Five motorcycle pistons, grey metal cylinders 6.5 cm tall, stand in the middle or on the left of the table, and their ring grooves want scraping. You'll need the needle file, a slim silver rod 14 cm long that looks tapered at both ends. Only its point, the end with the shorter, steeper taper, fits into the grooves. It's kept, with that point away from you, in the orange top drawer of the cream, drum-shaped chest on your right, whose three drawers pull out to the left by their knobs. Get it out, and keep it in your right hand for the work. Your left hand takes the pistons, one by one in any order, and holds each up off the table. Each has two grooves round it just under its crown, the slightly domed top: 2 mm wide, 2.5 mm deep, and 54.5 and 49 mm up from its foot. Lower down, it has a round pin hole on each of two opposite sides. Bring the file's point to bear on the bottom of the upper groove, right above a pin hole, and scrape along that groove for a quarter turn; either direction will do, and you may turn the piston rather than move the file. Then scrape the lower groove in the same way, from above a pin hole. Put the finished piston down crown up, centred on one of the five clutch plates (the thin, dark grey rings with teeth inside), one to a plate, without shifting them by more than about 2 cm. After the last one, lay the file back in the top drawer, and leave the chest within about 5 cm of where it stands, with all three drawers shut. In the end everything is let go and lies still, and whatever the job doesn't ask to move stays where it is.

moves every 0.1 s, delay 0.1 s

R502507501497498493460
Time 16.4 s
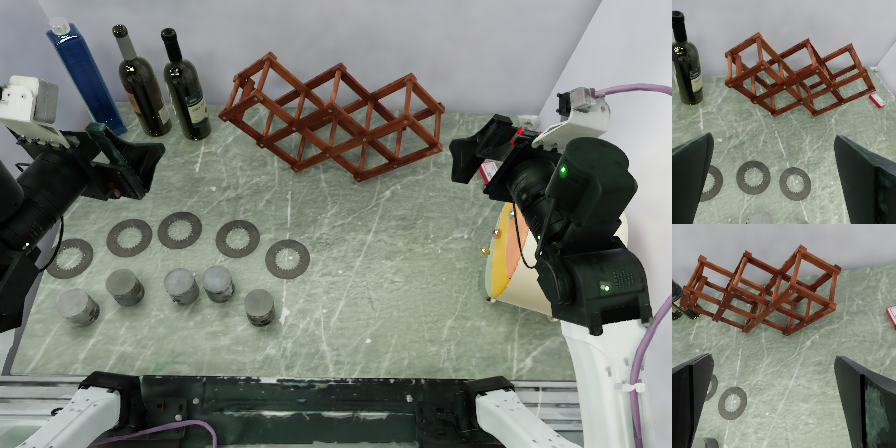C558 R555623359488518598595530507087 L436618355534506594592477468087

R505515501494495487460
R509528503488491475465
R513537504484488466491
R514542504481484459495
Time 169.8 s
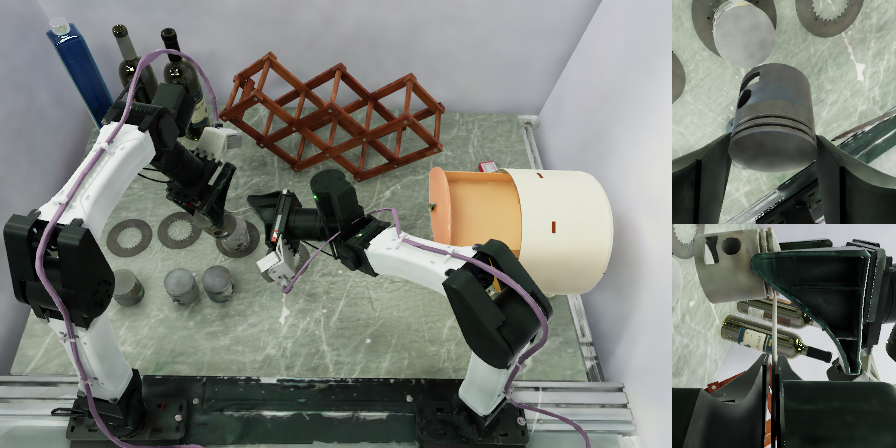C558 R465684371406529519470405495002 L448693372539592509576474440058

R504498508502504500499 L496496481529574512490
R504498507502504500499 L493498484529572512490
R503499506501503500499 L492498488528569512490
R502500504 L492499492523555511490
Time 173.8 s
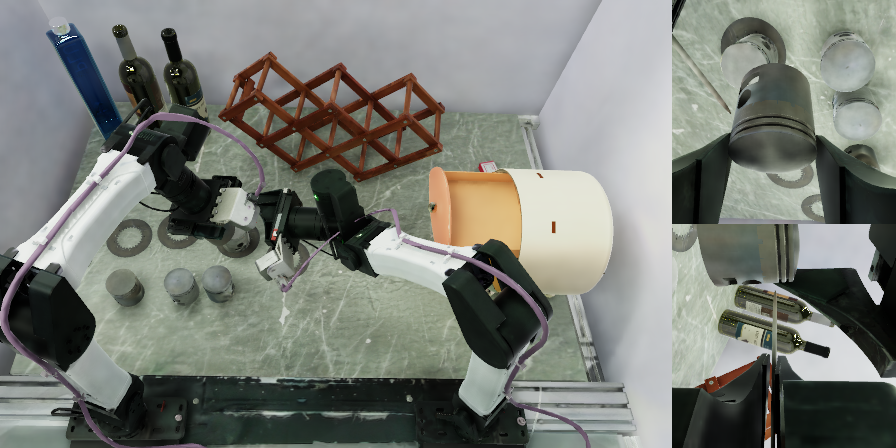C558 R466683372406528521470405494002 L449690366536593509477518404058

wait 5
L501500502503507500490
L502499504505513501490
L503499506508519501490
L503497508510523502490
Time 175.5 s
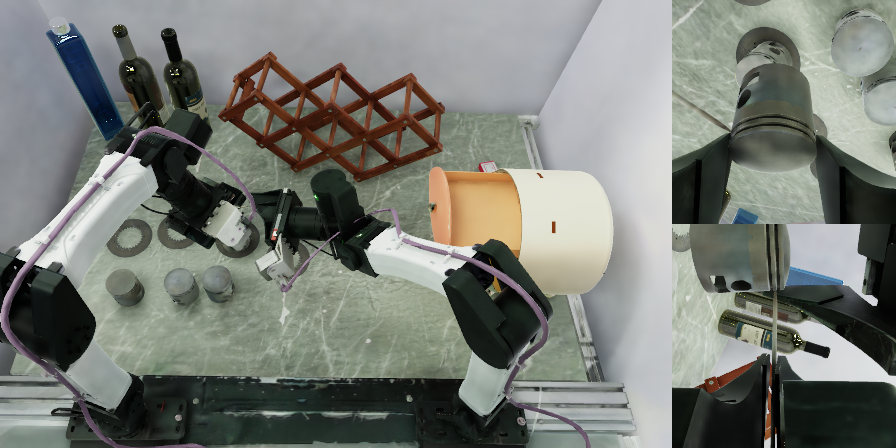C558 R466683372406528521470405494002 L450691367535593507448525418058

L503496505504506499490
L502496504502501499490
L502497504
L502497504
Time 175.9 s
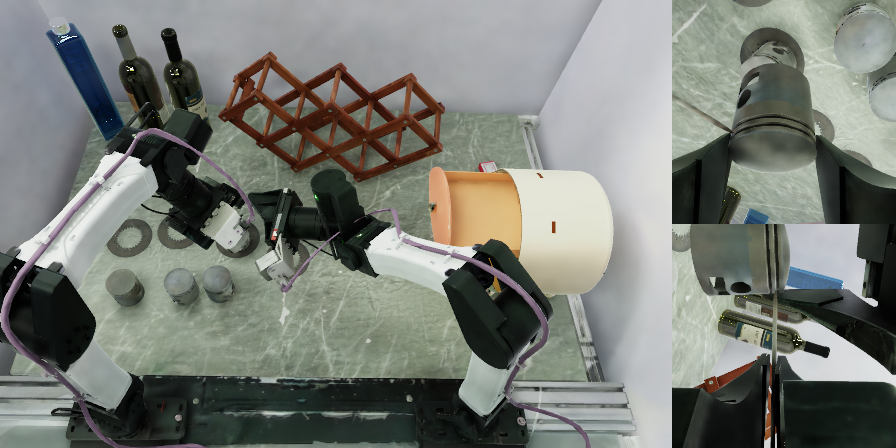C558 R466683372406528521470405494002 L450691368535593507445526421058

L502497504
L502497504
L502497504
L502497504
L502497504
L502497503
L502497503
L502497503
L502497503
L502497503
L502497503
L502497503
L501498502
L501499502
R500503500
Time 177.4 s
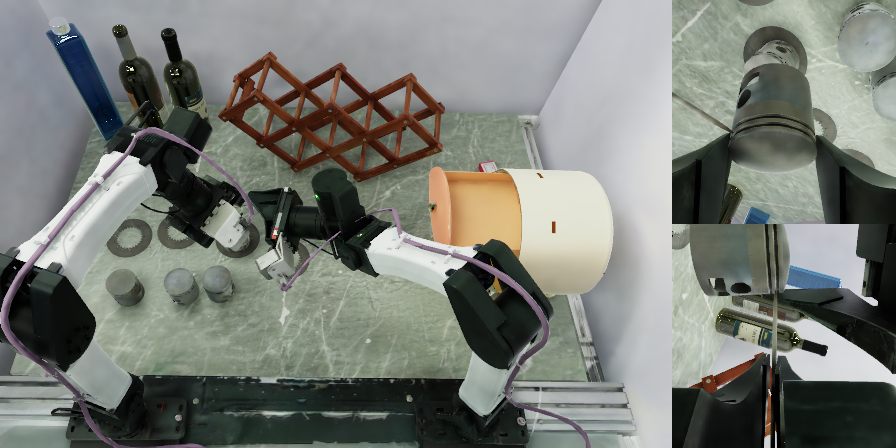C558 R466682373406527522471405494002 L450690368535593508445527421058

R500503500
R500503500 L497502500
R500503500 L493504499
R500503500 L490505498
R500502500 L488506496
R500502500 L487507493
L486509490
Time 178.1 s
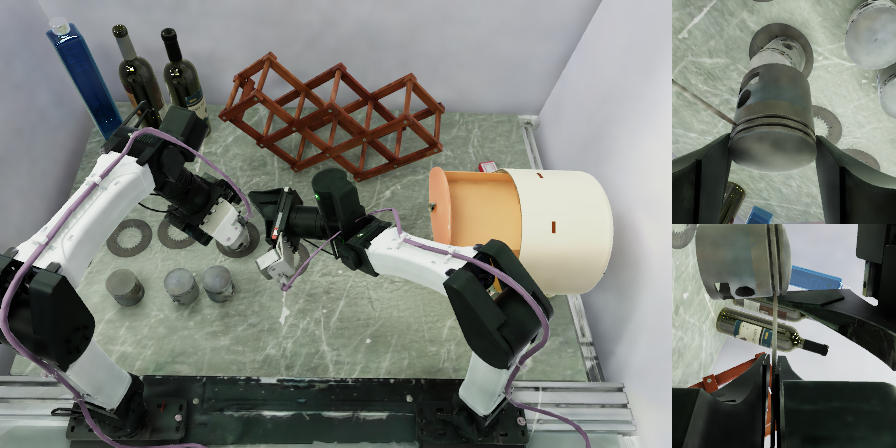C558 R466683373406528522470405494002 L449690370537592510446530422058

L489508485493491501490
L492507482489480500490
L495506480485471499490
L497504479483465498490
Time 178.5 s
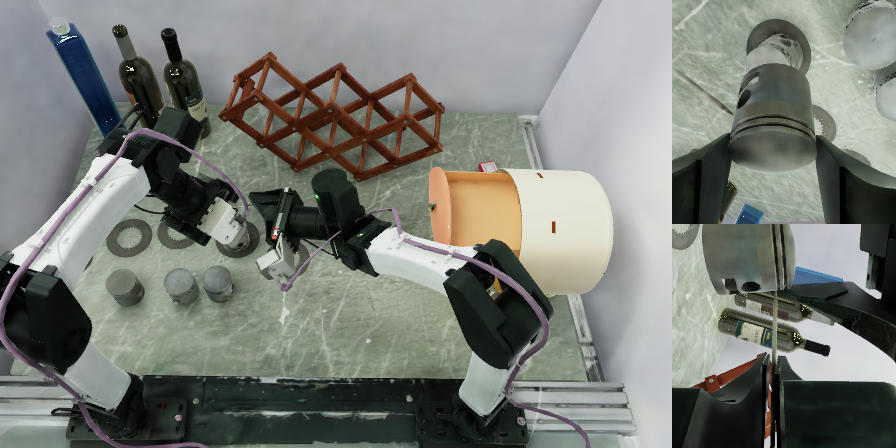C558 R466683373407528522470405495002 L448690369538592511453529417058

L499503483486473499490
L500501488490482500490
L499500493493490501490
L498502495494494502490
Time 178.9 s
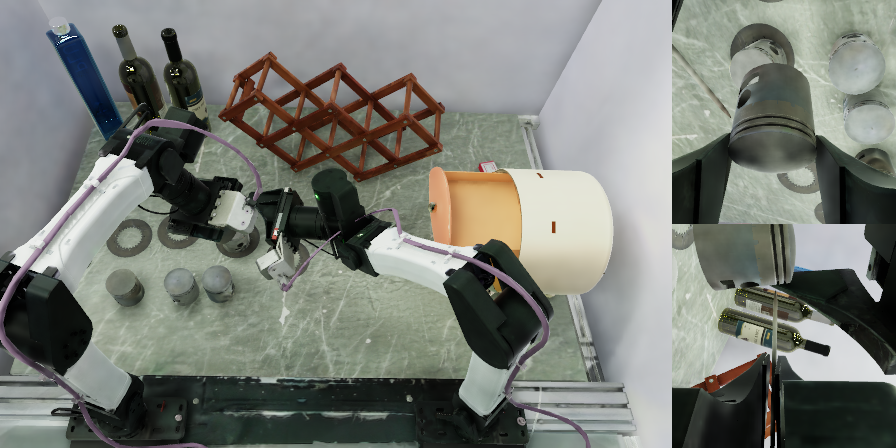C558 R466683373407528522470405495002 L450690367538592511474523406058

L497505493494496503490
L496508492494497503490
L496509492494498503490
L496509493494499504490
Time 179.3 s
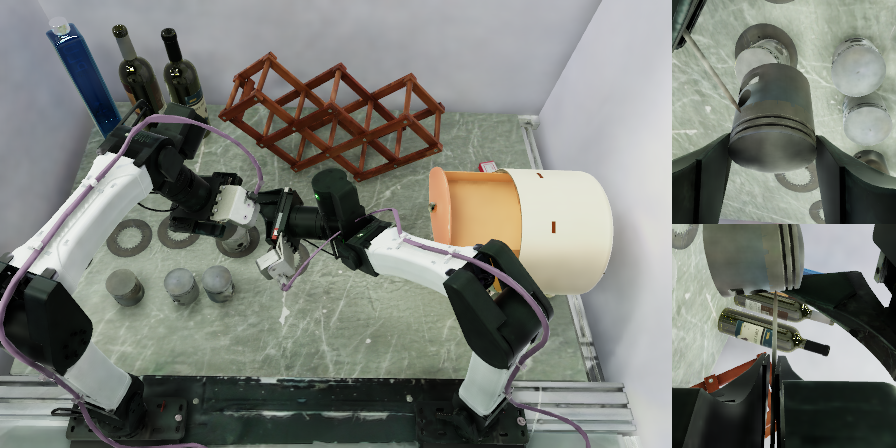C558 R466683373406528522470405494002 L450688367539591513477523405058

L496509493495499504490
L496509493495499504490
L495509493495499503490
L495508494496499503490
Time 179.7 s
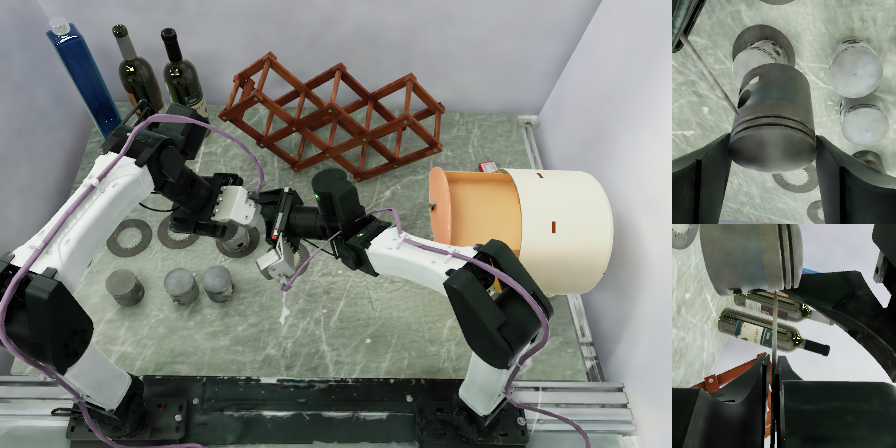C558 R466683373406528522470405494002 L450688367538592511478521405058

L494507496497499503490
L495505497498499503490
L495504498
L496503498
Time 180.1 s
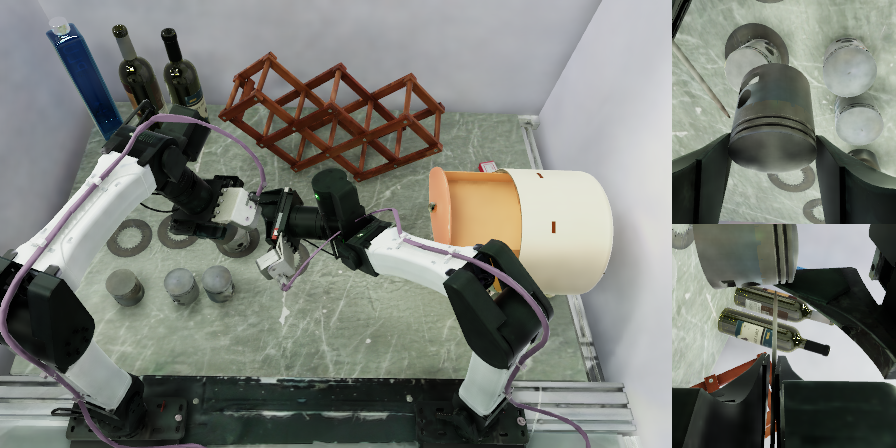C558 R466683373406528522470405494002 L450689366537592510478519404058

L498503498
L499502499
L499502499
hold
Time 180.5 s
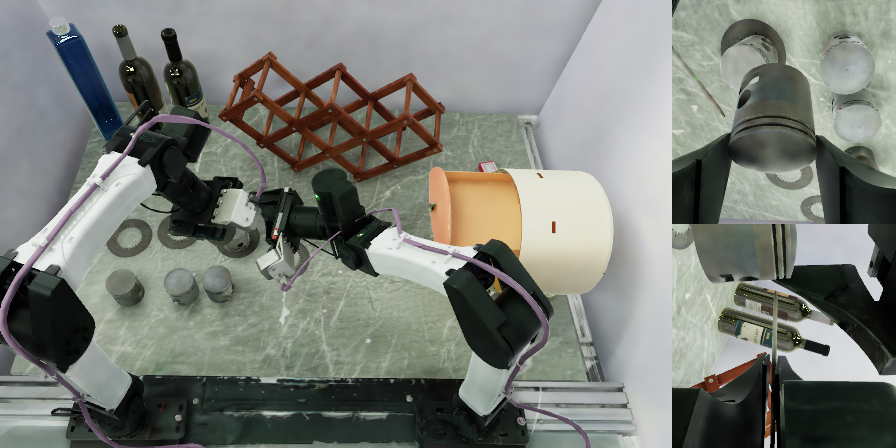C558 R466683373406528522470405494002 L449690365536593509478518404058

hold
hold
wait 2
L501499502503508500490
L502499505506515501490
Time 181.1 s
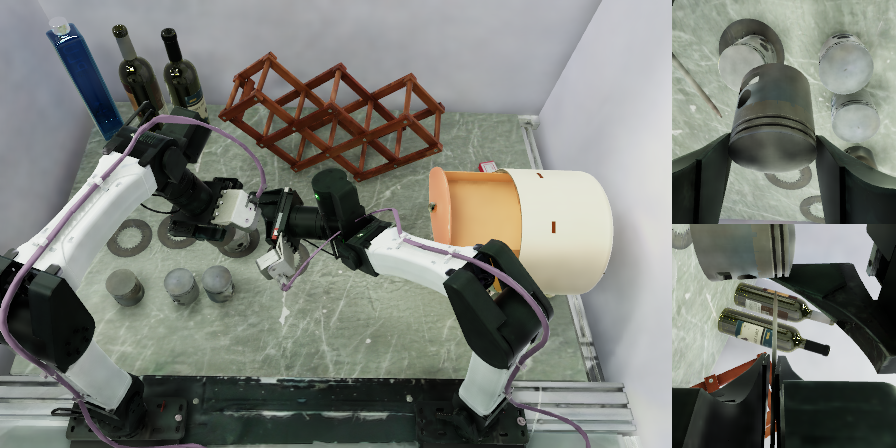C558 R466683373406528522470405494002 L449690365535593509478518404058

L503498507508522502490
L504497508510526502490
L504497508510525502490
L504497507509524502490
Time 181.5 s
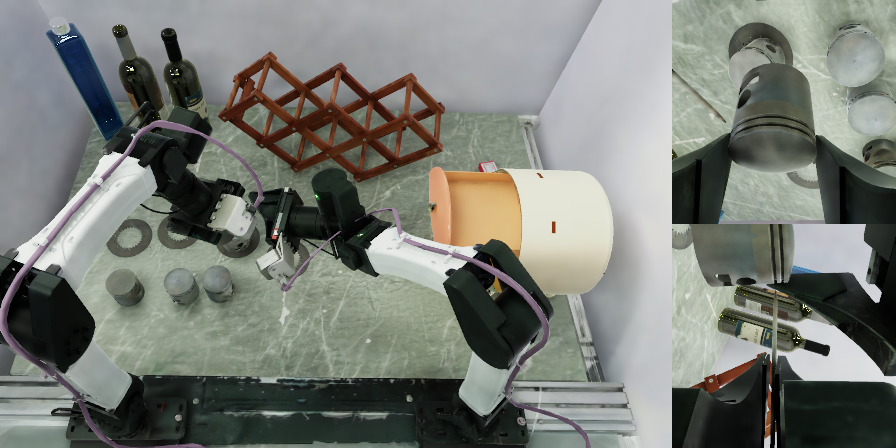C558 R466683373406528522470405494002 L449690367535593509462523410058

L505499505507519501490
L505500504506515501490
L504501503504512500490
L504501504504511500490
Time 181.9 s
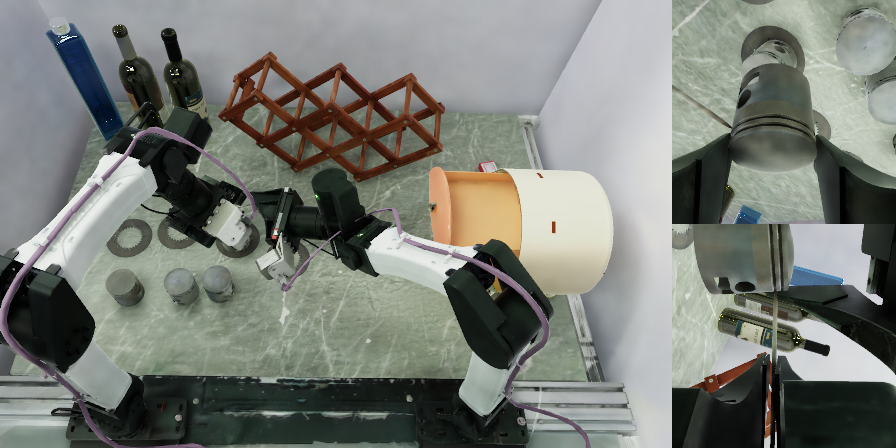C558 R466683373406528522470405494002 L450690368535593508448527419058

L504499505505510500490
L505498505505510500490
L503498504503506499490
L502498503502501499490
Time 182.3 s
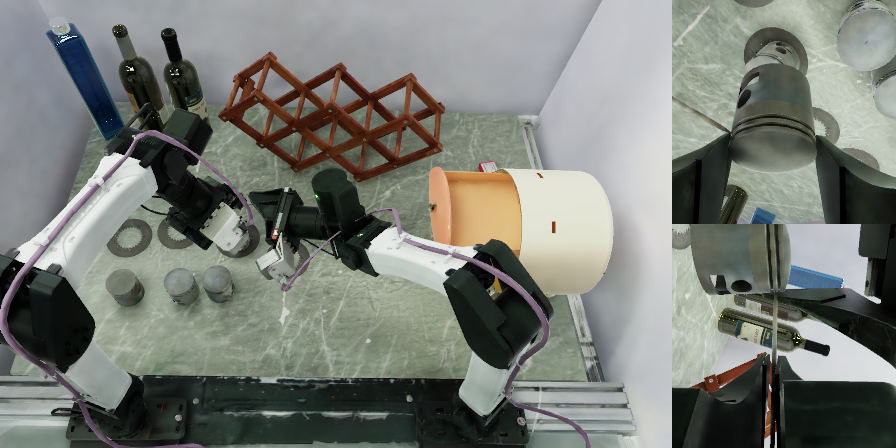C558 R466683373406528522470405495002 L450691368535593507442528423058

L502498503
L503498503
L502498503
L502498503
L502498503
L502498503
L502498503
L502498503
L502498503
L502498503
L502498503
L502498503
L502498502
L502497502
L501496502
L500495502
L500494501
L500495501
L500496500
L500496500
L500496500
L500496500
L500496500
L500496500
L500496500
L500496500
L500496500
L500496499
L500496499
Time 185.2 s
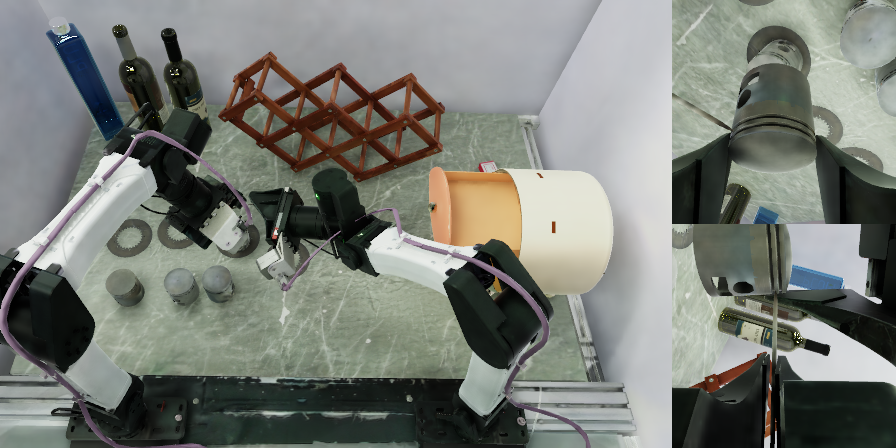C558 R466683373407528522470405495002 L450690368535593508442529424058

L501496499
L501497499
L501497499
L501498499
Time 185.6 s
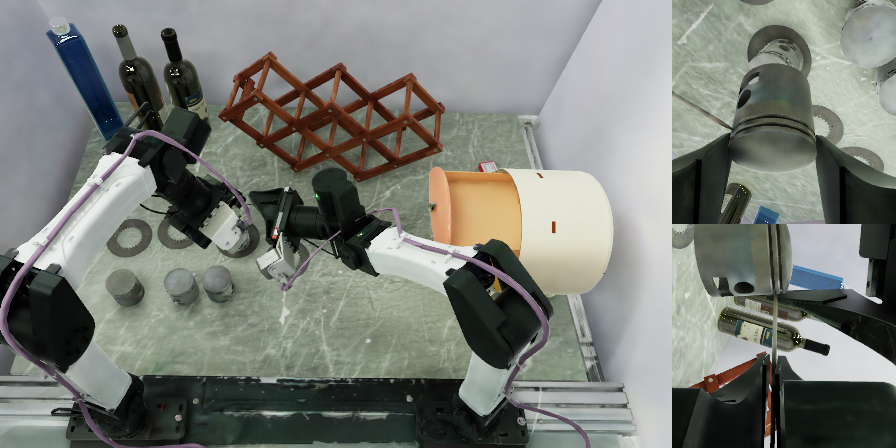C558 R466683373406528522470405494002 L450690368535593508442529424058

L501498499
L501498499
hold
L501500500499498499490
L501503500498495500490
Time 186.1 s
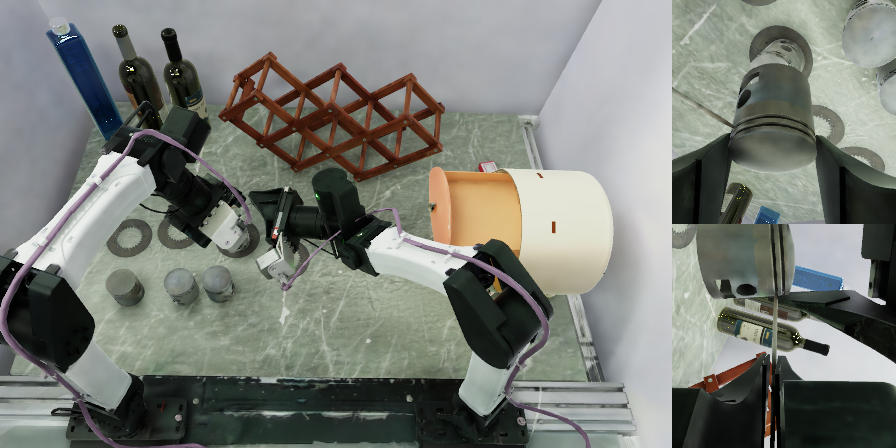C558 R466683373406528522470405494002 L450689369536593508442529424058

L500504500495488499490
L500504501492481499490
L499502502488471498490
R501502500 L499502503485463498490
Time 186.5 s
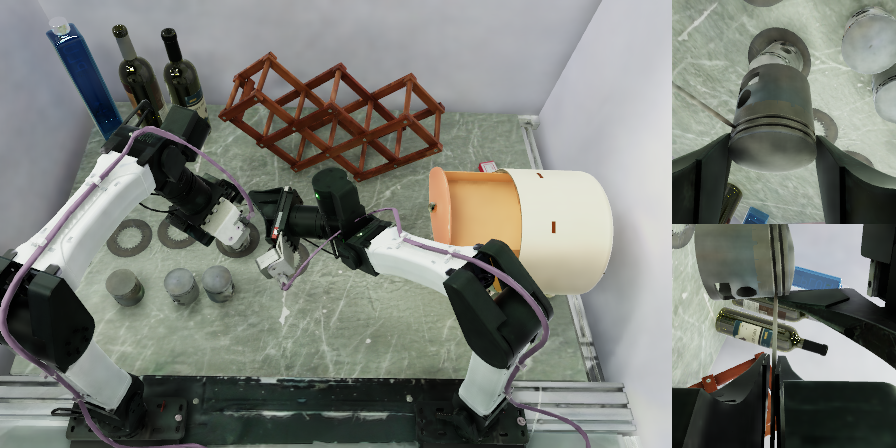C558 R466682373406527522471404493002 L450688368537592509449528419058

R502506499 L499505503482458497490
R502509499498501497499 L500509503480456497490
R502510498497500497499 L500511504480454497490
R502509498497500497499 L500513505480453497490
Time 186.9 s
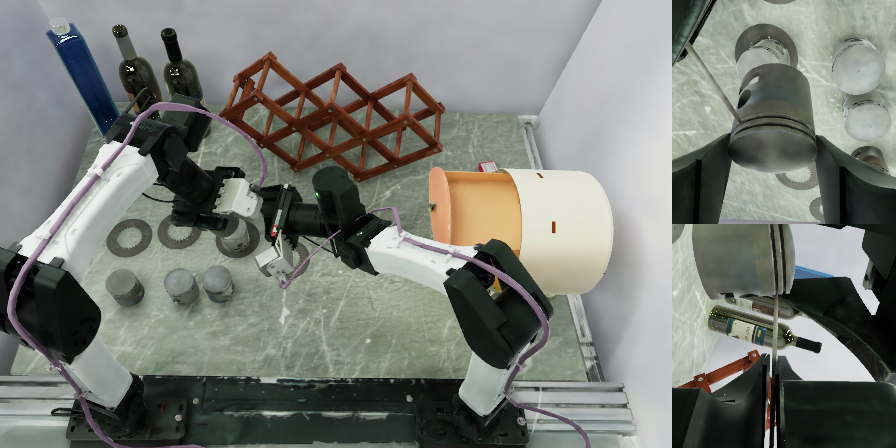C558 R466680373406525523472404492002 L451687369538592509482517403058

R502508498498500498499 L500512505480453497490
R501507498 L500510505480452497490
R501505498 L498507506481452497490
R500504498 L496506507481451497490
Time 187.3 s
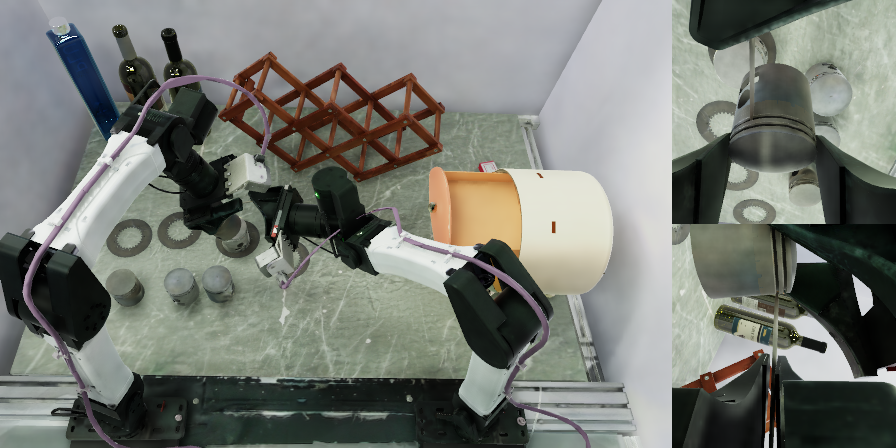C558 R466682374407527523471405494002 L452688368537593508522499402058

R500504498 L495506507481451497490
R500504497 L495507507481450497490
R501505497 L496509508481450497490
R501505498 L496511507480450497490
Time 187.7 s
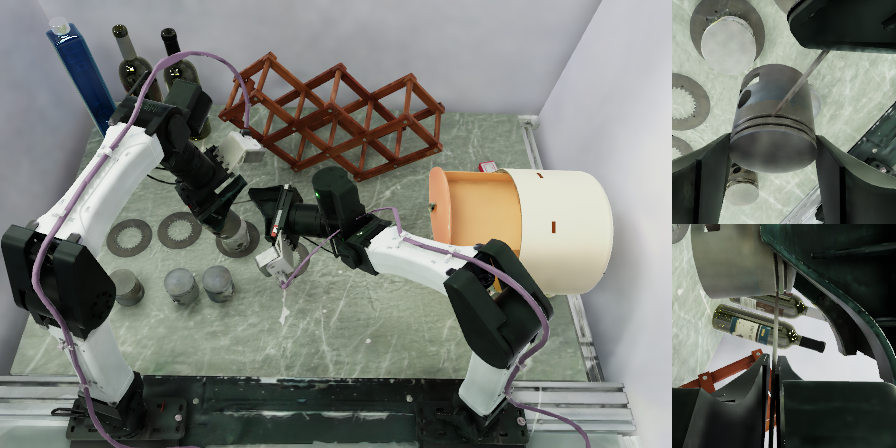C558 R466681374406527523471404493002 L451687369537592508560483421058

R501505498 L497511507482455497490
R501504499 L498510507484459498490
R501503500 L498508507487469498490
R501503500 L498508507490476499490
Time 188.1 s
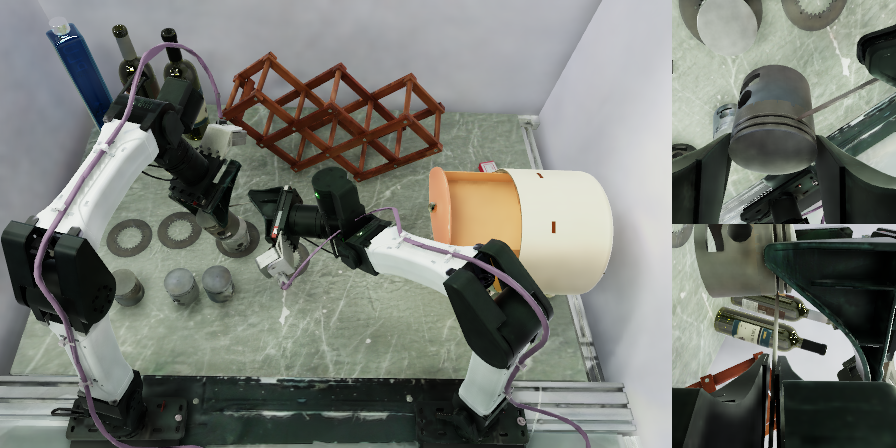C558 R466682373406527522471405494002 L451688369537593509583471453058

R501503500 L498508508493483500490
R501503500 L498508507495488500490
R501502500 L498507507497492500490
R501502500 L498507508497494500490
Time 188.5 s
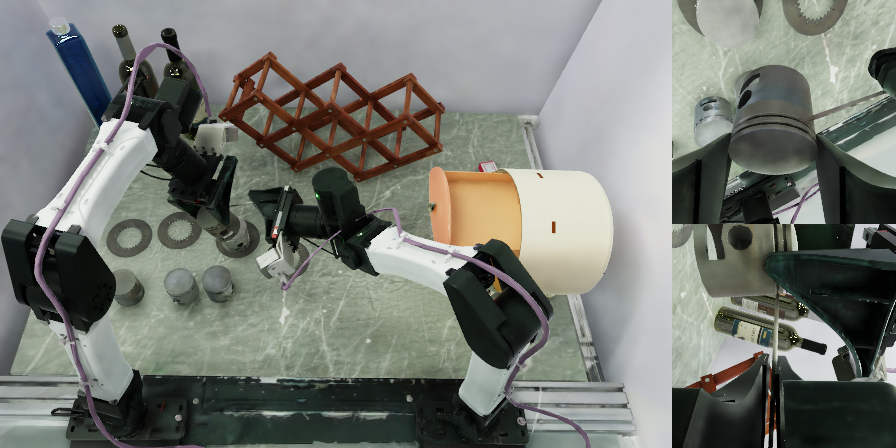C558 R466682373406527522471404494002 L451688369537593509588468465058

R501502500 L498507508498494501490
R501502500 L498507508498495501490
L498507507499495501490
L498505507500497501490
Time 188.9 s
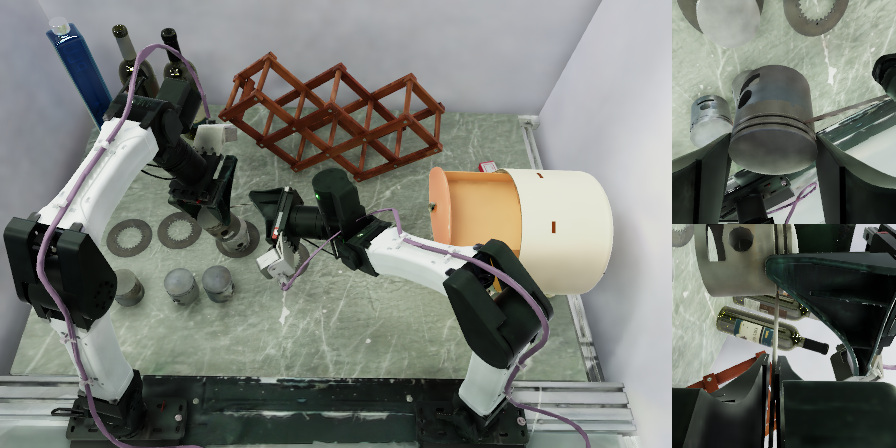C558 R466683373407528522470405494002 L451689369536593508589468469058

R499498500 L498502505
R499497500 L498501503
R499497500
R499497500
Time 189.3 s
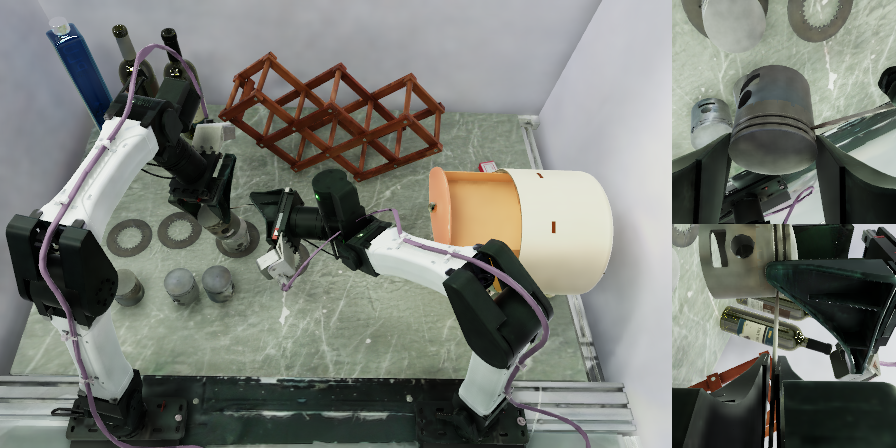C558 R467683373407528522470405495002 L450690371536593508590468471058

R499497500
R499497500
R499497500
R499497500
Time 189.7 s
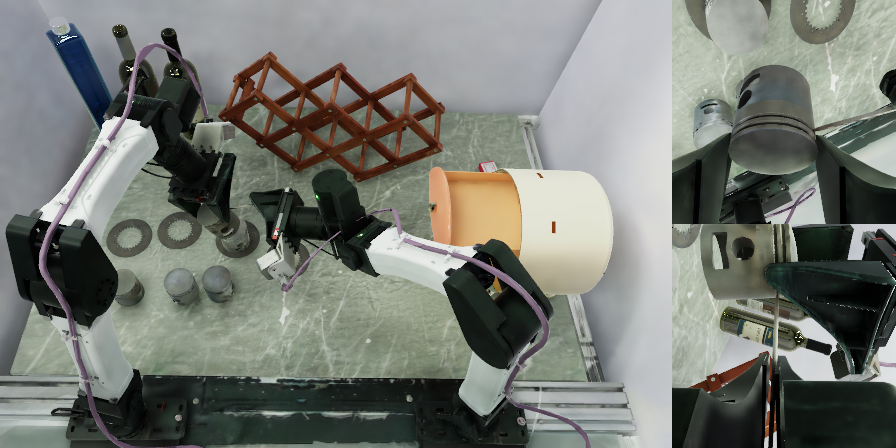C558 R466683373407528522470405495002 L450690371535593509590469471058

R499497501 L500501498
R499497501 L500501498
R499497501 L497502497
R499497501 L493504496
R499497501 L489505495
R499497501 L486507493
R500497502 L488507489500507500490
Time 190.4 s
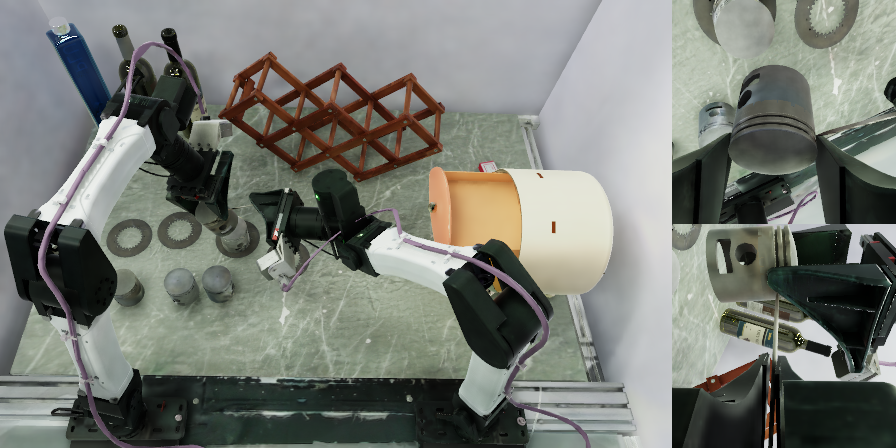C558 R466684372407529521469405496002 L448690373535593511591469471058

R499492503502501502499 L491506484501513501490
R498490503503501502499 L498502481507529503490
R498490503503501502499 L502499480513542504490
R498490503503501502499 L504497479518556506490
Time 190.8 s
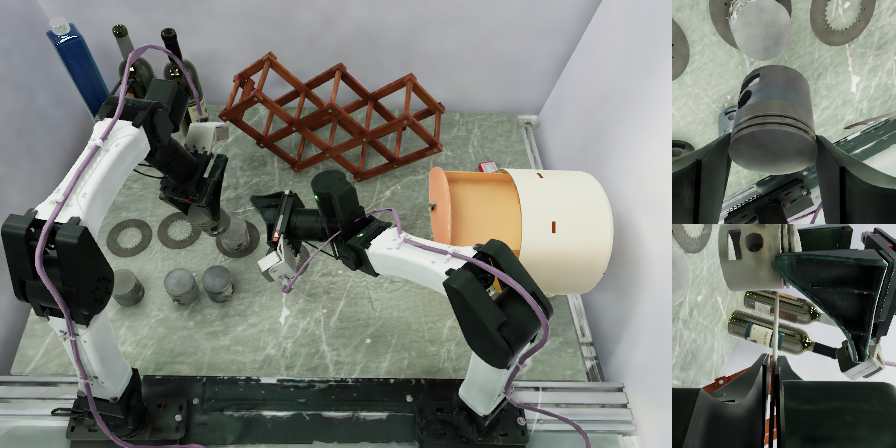C558 R467685372407531521468405497002 L445692374535593511587472460058

R499490504503501502499 L506497477522565507490
R499490504503501502499 L506498478524570508490
R499491504503501502499 L503500479525572509490
R500492503502501502499 L502501482524570509490
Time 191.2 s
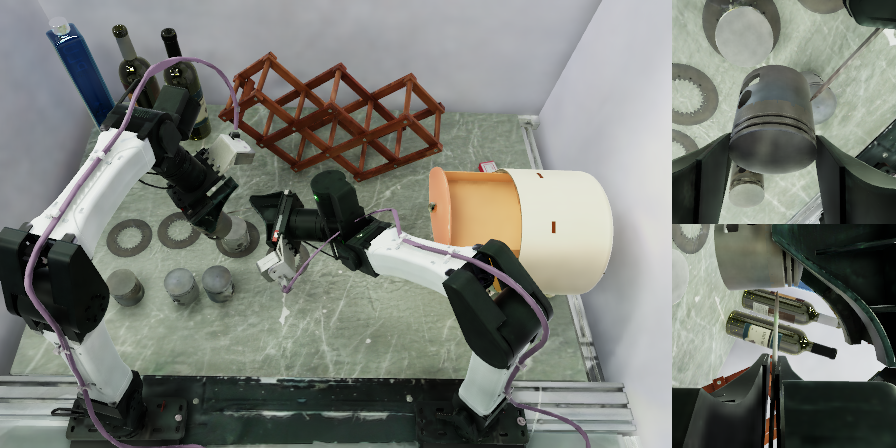C558 R466685372407530521469405496002 L447691370537592511552490415058

R500493503 L501502484524568509490
R500495502 L501503487519554508490
R500496502 L501503489514542507490
R500497501 L502502492508527505490
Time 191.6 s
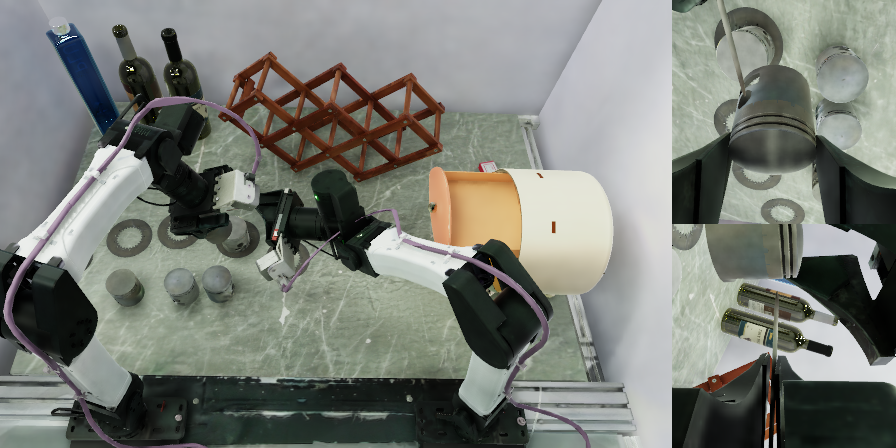C558 R466684372407529522469405495002 L448690367538592511497513401058

R500497501 L504503494504517504490
R500497501 L504504493501510503490
R500497501 L504503493500507503490
R500498501 L502504493499505503490
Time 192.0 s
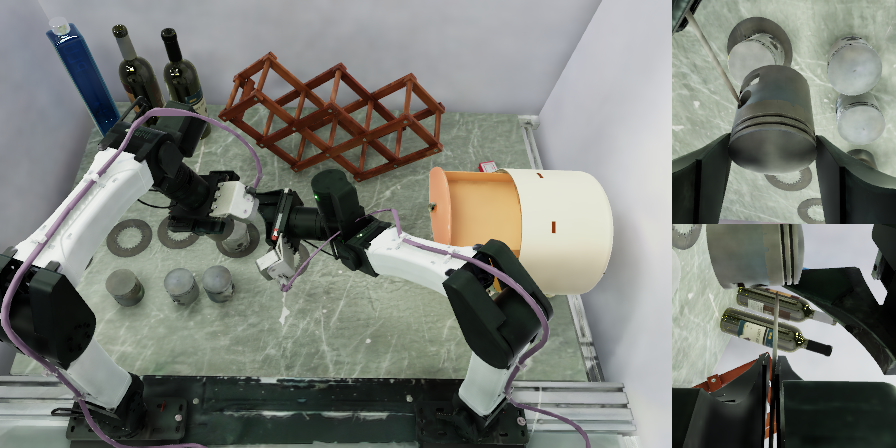C558 R466683373407529522470405495002 L449689368538592511482519403058

L501504493499504503490
L501504493499503503490
L500503493499503503490
L500504493498503503490
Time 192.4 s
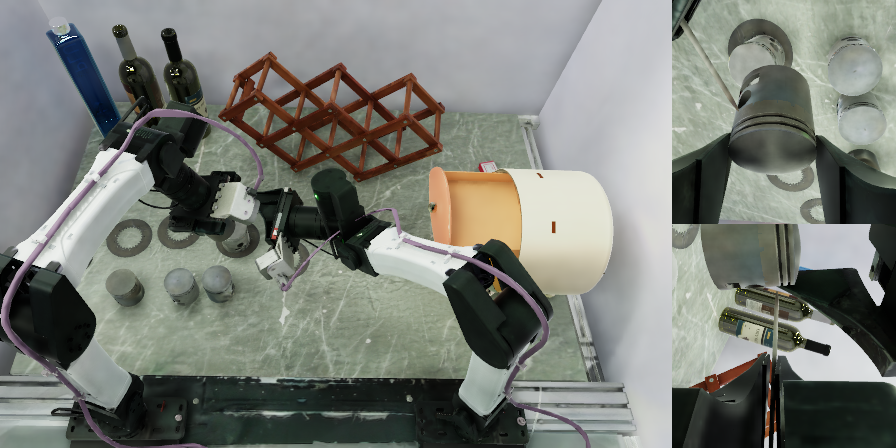C558 R466683373407528522470405495002 L449689367538592511481519404058

L500503493498503502490
L499503494498502502490
L498503494
L498503495
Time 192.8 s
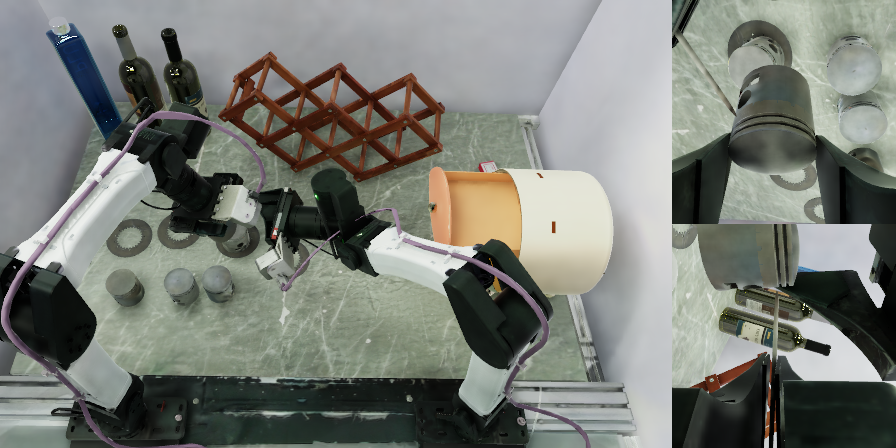C558 R466683373407528522470405495002 L450689367537593510478519404058

L498503496
L499502497
L499502498
L500502498
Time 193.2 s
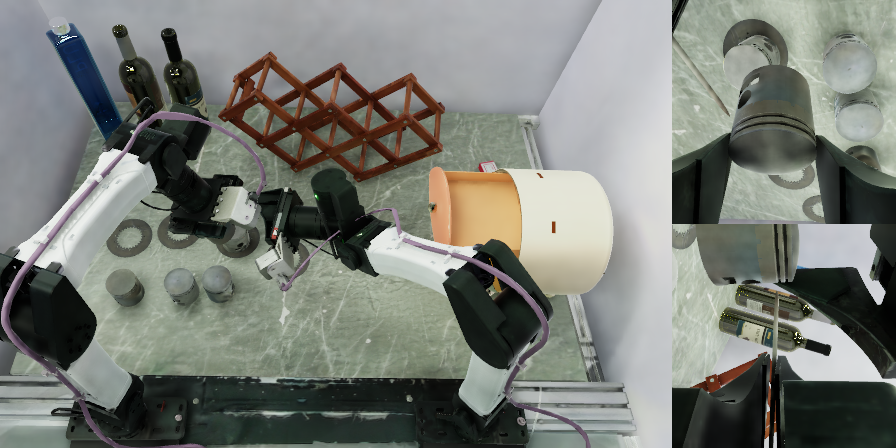C558 R466683373407528522470405495002 L449689366536593509477518404058

L500502499
L500502499
hold
hold
hold
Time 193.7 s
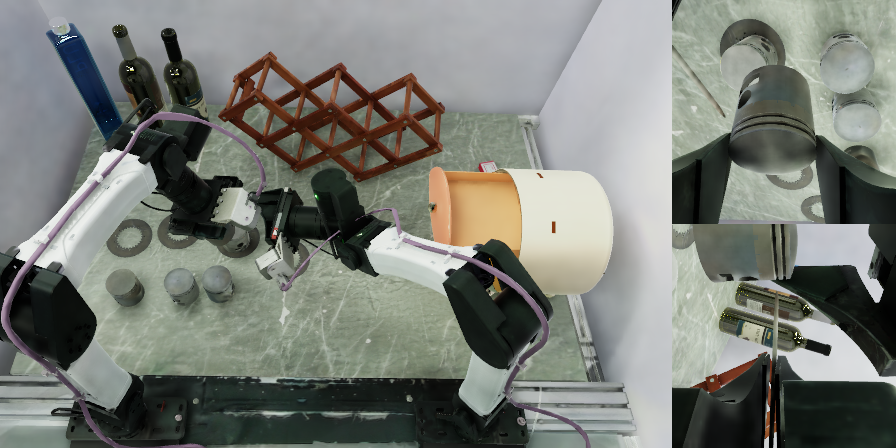C558 R466683373407528522470405495002 L449690366536593508477517404058

hold
L501499503504508500490
L502498506507516501490
L503497508510523502490
L504496510512527502490
L505495509511526502490
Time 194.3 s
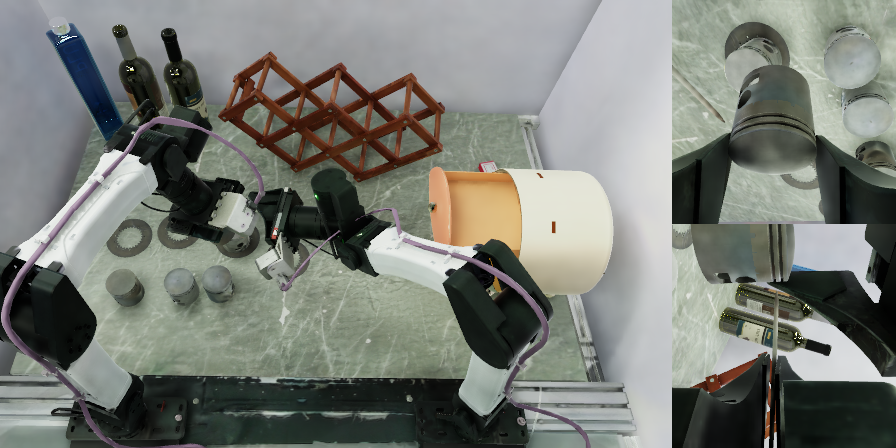C558 R466683373407528522470405495002 L449690366535593507465521409058

L505495509511525502490
L504496507509519501490
L504497506507515501490
L503497505506511500490
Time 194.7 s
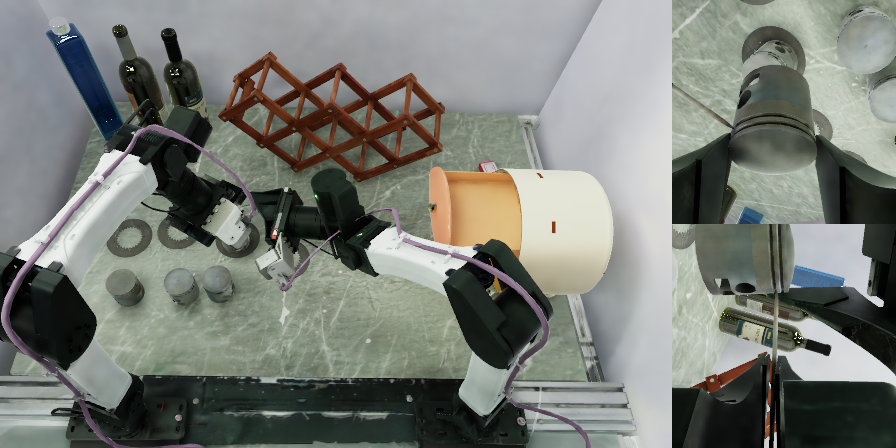C558 R466683373407528522470405495002 L450690368535593507446526420058

L504497505505510500490
L504497505505509499490
L504496505505509499490
L504496504503504498490
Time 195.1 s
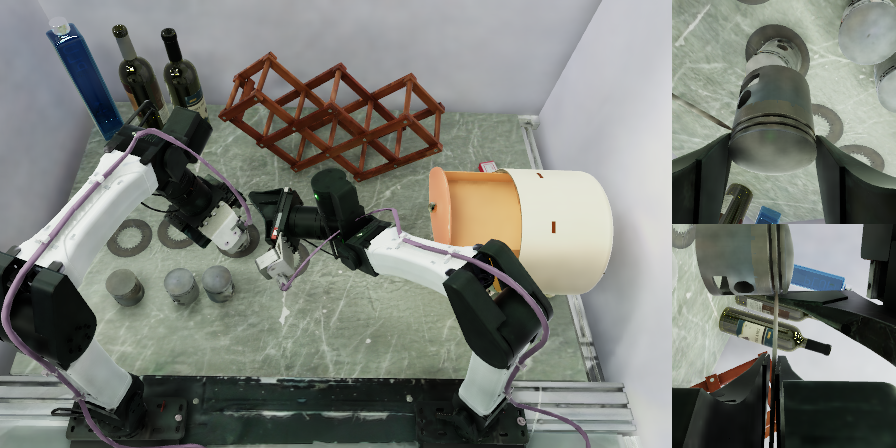C558 R466683373407528522470405495002 L450690369534594507439528425058

L504496503501500498490
L504496502501499497490
L504496502501499497490
L504496503
L504496503
L504496502
L504496503
L504496502
